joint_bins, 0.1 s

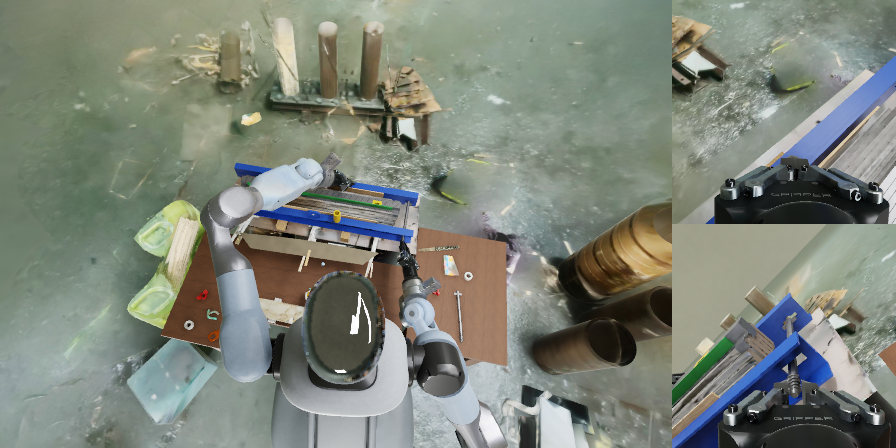R joints -88 63 20 123 67 3 22, 460 -213 590, 96 8 -28, -14 -70 -70, 14. L joints -44 -72 103 -65 -105 18 17, 697 -24 625, 38 -53 -75, -81 -58 -1, 0. Camera -101 0 1794, 46 3 -88, 4 -100 -2

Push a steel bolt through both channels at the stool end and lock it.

129 128 128 128 128 128 128 0 128 128 128 128 128 128 128 0
